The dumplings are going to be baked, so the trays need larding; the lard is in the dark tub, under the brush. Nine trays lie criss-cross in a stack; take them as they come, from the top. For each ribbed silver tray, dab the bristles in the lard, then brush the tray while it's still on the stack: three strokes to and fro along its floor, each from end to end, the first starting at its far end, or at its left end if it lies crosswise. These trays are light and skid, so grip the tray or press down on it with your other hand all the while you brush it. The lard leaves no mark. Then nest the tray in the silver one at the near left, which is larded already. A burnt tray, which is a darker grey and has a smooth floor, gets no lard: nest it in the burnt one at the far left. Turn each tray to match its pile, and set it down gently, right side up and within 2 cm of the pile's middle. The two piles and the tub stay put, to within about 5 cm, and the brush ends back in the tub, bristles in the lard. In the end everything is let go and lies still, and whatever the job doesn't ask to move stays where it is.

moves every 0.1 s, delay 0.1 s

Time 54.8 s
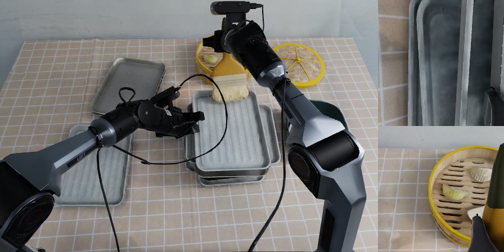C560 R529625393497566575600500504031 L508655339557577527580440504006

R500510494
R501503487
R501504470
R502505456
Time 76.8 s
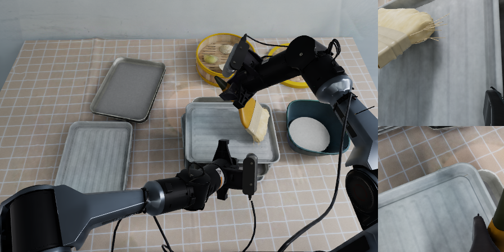C560 R527630351444580523540501592029 L535658315550570552500560420006

R512463499501505500490
R528464504503512499490
R556478517501522498490 L500498500
R579486528499530499490 L500497500
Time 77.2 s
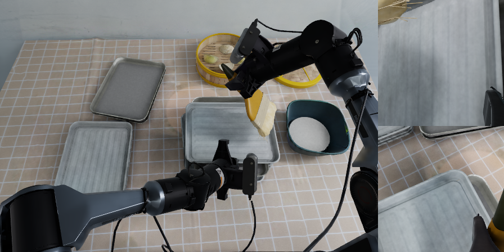C560 R531620352445579529546500589029 L535658315550570552500560420006

R592492532498534499490 L500489500
R596494530497535499490 L500481499501500500495
R581496522498527499490 L500476499
R565499515498520499490 L501473500502500498495
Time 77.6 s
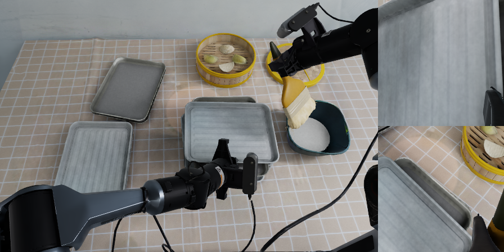C560 R560615363460579546576501565029 L534658316547571552499560420006

R537502507498511499490 L504476499502501497495
R516503502499504499490 L506480498502502496495
R505503499 L507484498502502496495
R502503499 L507486498501502496495
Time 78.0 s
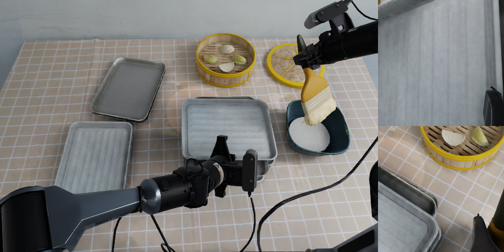C560 R572615366466579551584501554029 L533655316546571553499560420006

R501503499 L507486498501501496495
R501503498 L507486498501502496495
R501502499 L506488498501501497495
R501502499 L504492498
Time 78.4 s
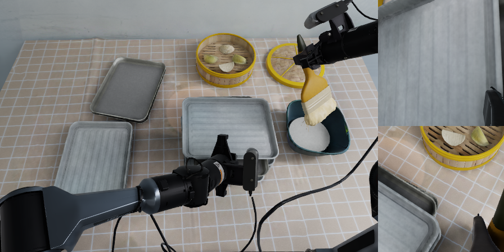C560 R572615366466579551584501554029 L533653316547570553500560420006

R501502499 L503496498
R501502499 L502499498
R501502499
hold
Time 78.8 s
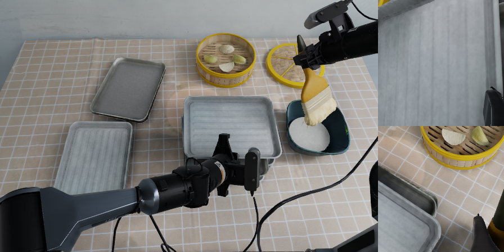C560 R572615366467580550584501554029 L534651316548569553500561421006

hold
hold
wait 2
R509502504500507500490 L487501498500499500495
R518504508501514501490 L474501496500497500495
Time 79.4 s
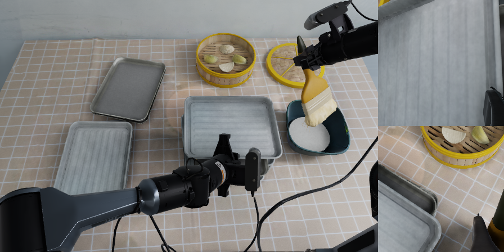C560 R573616366467580550584501554029 L534651315548569553500561421006

R529505512502523501490 L457503493500494500495
R535504514503529501490 L446505493500492500495
R538501513504531501490 L446506495500482500495
R540499511505532501490 L451506497500474501495
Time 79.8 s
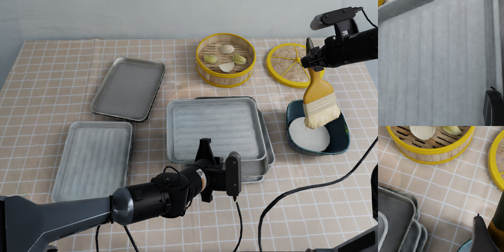C560 R581620369480581555594501533029 L522650312546569556506561421006

R540499508505533501490 L456506502500466501495
R540498505505533500490 L458507505500462502495
R540499502505533500490 L459507509500460502495
R539499500505532500490 L461506512501459503495
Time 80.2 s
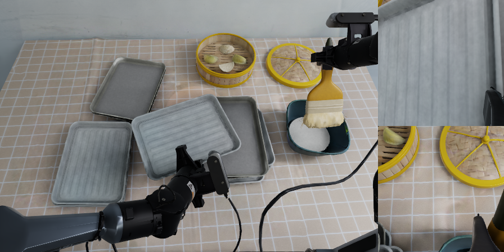C560 R594622370501580560600500497029 L509650312525569568535559427006

R533504500505525500490 L460507515500459503495
R526509500505519500490 L458507516500459503495
R516523502504510500490 L454507517500459503495
R510536504504505500490 L449507519500459504495
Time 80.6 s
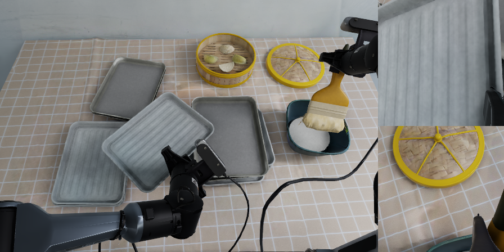C560 R604627369518579558595500470029 L500651316496569572563558448006

R505537505504502499490 L436504519499460500495
R503534506504501499490 L426502517499462496495
R502525506504501499490 L422508512499467499495
R501518506503500500490 L422514507499472504495
